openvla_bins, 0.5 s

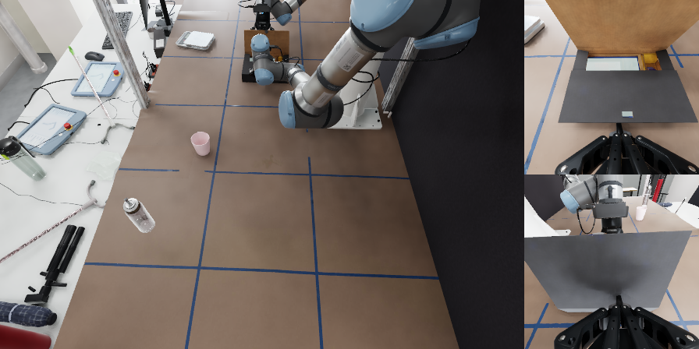R -1 -692 1598, -3 97 26, -100 -5 4, 0. L 1 -490 1546, 3 17 98, 100 4 -4, 0. Camera 1020, -1 -57 -82

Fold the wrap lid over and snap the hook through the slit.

132 141 118 133 129 129 0 128 128 128 128 128 128 0
